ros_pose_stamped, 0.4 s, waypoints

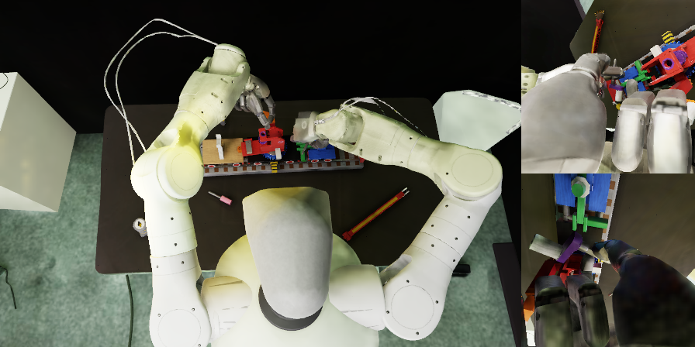R 470 -107 183, 8 -14 -99, -58 -81 7, 4, tips -27 -90 192, -24 -99 192, -15 -76 99, 4 -80 92, 22 -87 79. L 493 16 290, -72 -22 -66, 70 -20 -69, 37, tips -36 82 196, -35 128 196, -12 79 97, 5 80 91, 24 86 80. Camera 3 52 1301, 32 -1 -95, -7 -100 -1
right_pose: {position: {x: 0.4698, y: -0.1068, z: 0.1833}, orientation: {x: 0.950, y: -0.302, z: 0.058, w: 0.057}}
right_gripper: {position: 0.0045}
right_thumb: {thumb_x: -0.0266, thumb_y: -0.0902, thumb_z: 0.1921}
right_index: {index_x: -0.0240, index_y: -0.0985, index_z: 0.1924}
right_middle: {middle_x: -0.0155, middle_y: -0.0757, middle_z: 0.0995}
right_ring: {ring_x: 0.0037, ring_y: -0.0802, ring_z: 0.0921}
right_little: {little_x: 0.0221, little_y: -0.0871, little_z: 0.0790}
left_pose: {position: {x: 0.4931, y: 0.0156, z: 0.2896}, orientation: {x: -0.678, y: -0.609, z: 0.372, w: 0.175}}
left_gripper: {position: 0.0373}
left_thumb: {thumb_x: -0.0365, thumb_y: 0.0817, thumb_z: 0.1960}
left_index: {index_x: -0.0346, index_y: 0.1280, index_z: 0.1957}
left_middle: {middle_x: -0.0123, middle_y: 0.0792, middle_z: 0.0973}
left_ring: {ring_x: 0.0053, ring_y: 0.0803, ring_z: 0.0912}
left_little: {little_x: 0.0245, little_y: 0.0856, little_z: 0.0804}

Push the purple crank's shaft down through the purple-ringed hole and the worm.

right_pose: {position: {x: 0.3919, y: -0.0536, z: 0.1793}, orientation: {x: 0.962, y: -0.213, z: 0.169, w: 0.029}}
right_gripper: {position: 0.0000}
right_thumb: {thumb_x: -0.0267, thumb_y: -0.0900, thumb_z: 0.1923}
right_middle: {middle_x: -0.0154, middle_y: -0.0756, middle_z: 0.0995}
right_ring: {ring_x: 0.0038, ring_y: -0.0802, ring_z: 0.0922}
left_pose: {position: {x: 0.4395, y: 0.0359, z: 0.2614}, orientation: {x: -0.654, y: -0.632, z: 0.371, w: 0.188}}
left_gripper: {position: 0.0359}
left_thumb: {thumb_x: -0.0368, thumb_y: 0.0811, thumb_z: 0.1962}
left_index: {index_x: -0.0344, index_y: 0.1273, index_z: 0.1956}
left_middle: {middle_x: -0.0122, middle_y: 0.0791, middle_z: 0.0974}
